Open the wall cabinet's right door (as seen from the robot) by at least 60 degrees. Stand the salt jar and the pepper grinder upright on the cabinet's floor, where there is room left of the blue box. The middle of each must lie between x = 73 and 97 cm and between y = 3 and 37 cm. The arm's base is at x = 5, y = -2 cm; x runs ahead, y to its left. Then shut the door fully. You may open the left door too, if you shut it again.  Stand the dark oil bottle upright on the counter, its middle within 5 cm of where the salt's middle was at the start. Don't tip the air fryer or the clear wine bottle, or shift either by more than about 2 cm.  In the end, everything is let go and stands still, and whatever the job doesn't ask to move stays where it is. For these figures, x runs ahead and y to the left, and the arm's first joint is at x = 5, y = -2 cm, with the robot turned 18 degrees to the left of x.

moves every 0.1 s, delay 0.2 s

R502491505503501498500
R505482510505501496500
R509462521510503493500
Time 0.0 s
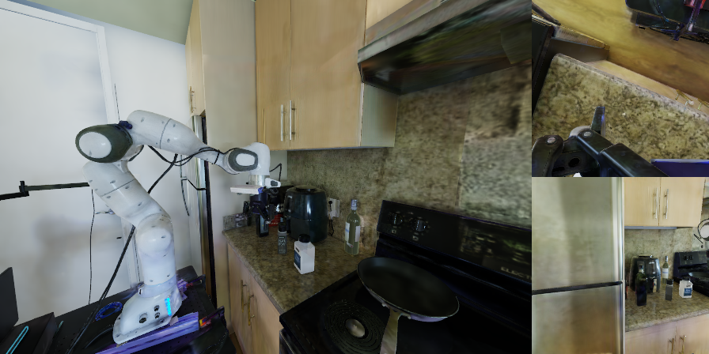C508 R491576413493598481421506561087e382488387

R512445530515504490500
R514432537518505487500
R514425541520506485500
R514424542520506485500
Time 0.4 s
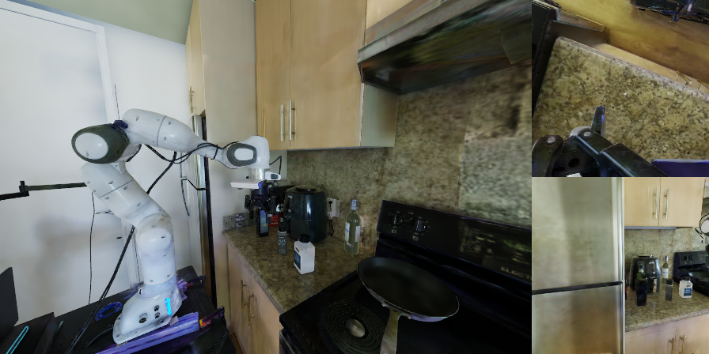C508 R494568417500599490423506563087e380489385

R514424543520506485500
R514425543520506485493
R515426543520506485493
R515426542520506485491
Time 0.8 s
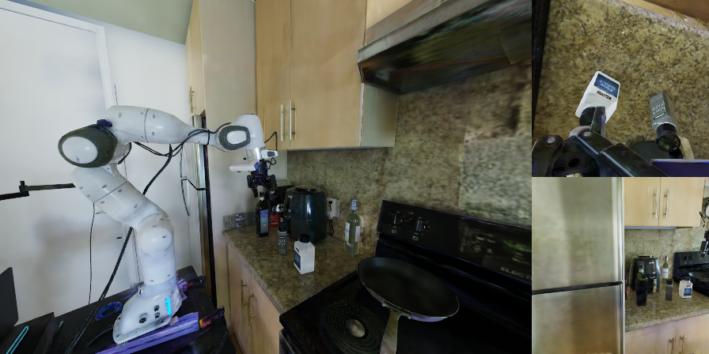C508 R499546429516598508427506568086e375491382

R515427542519506485500
R515426542519506485492
R515426542519505485500
R515426542518505485491
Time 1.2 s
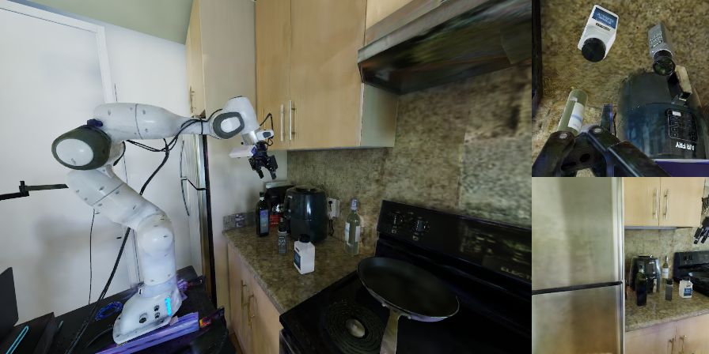C508 R505525440533591525431505573076e373492380

R515426542518505485495
R515426542518505485491
R516426542518505484494
R517427542517504484489
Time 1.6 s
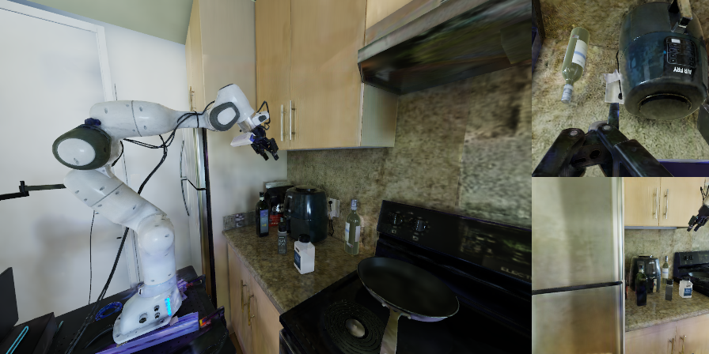C508 R510503451550578538436504577065e372493379

R519427542517504484493
R519430541516504485489
R519431540515504485494
R517444534513503488492
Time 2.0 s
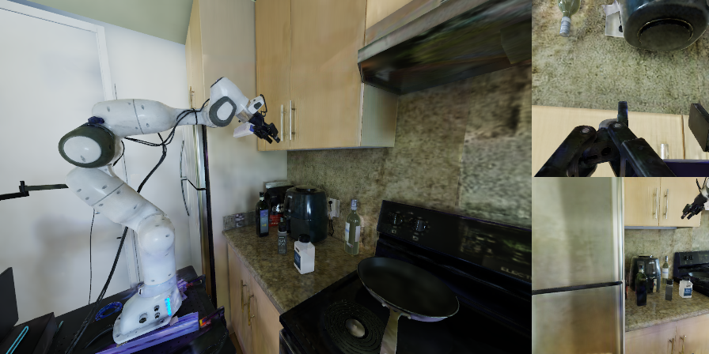C508 R514482462565560547440503580053e373492381

R514455527510502491500
R511472517506502495500
R508483510504501498500
R505490506
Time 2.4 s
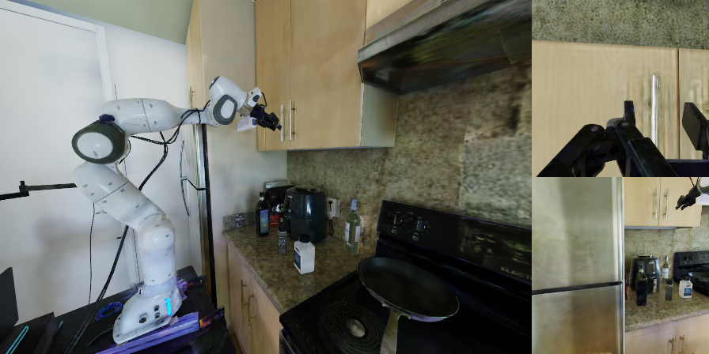C508 R518466471573544552442501581044e377490385

R504493504
R503494503
R503494503
R503495503
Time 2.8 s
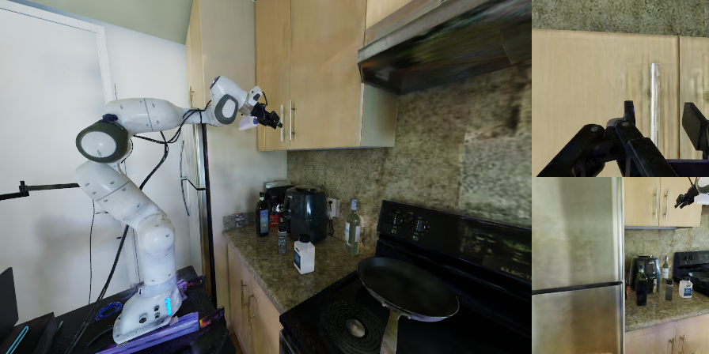C508 R519464472574543552442501582044e378489386

R502497503
R502499502
hold
hold
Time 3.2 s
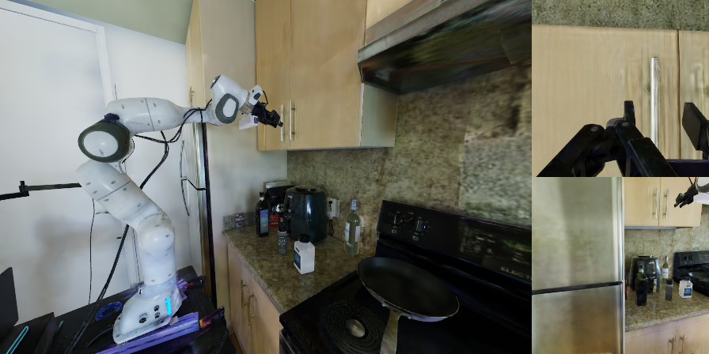C508 R519463473574542552442500582044e379489386

hold
R499500498
R499501498
R499501499
hold
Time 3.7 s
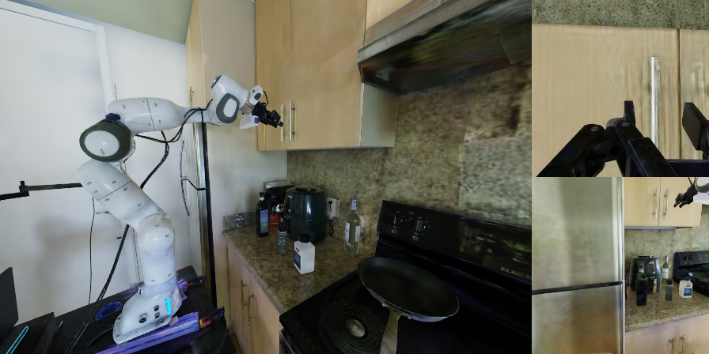C508 R520463473574542552443499582044e379489387

R498501499
hold
R503496505500499499500
R508491510501498498500
R518482521503496496500
R527474531504495494500
R534474537503494494500
R538477538502494494500
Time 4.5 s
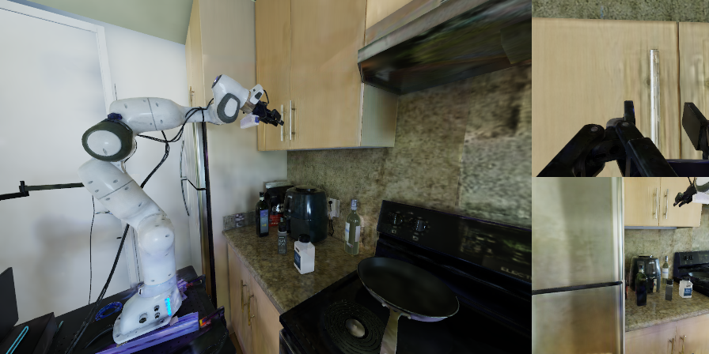C508 R521460475574540554442498582044e381488388

R538483534500496495500
R536488530499497496500
R531491526499497497500
R527492523499497497500
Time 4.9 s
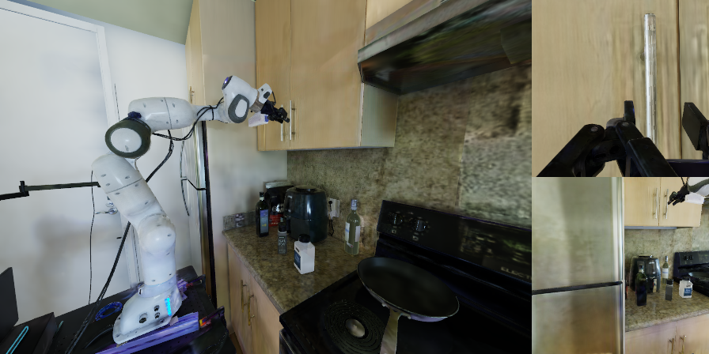C508 R530456484574536557440497580044e390486394

R519492517499498497500
R512493511499498497500
R506493507499498497500
R503494505499498497500
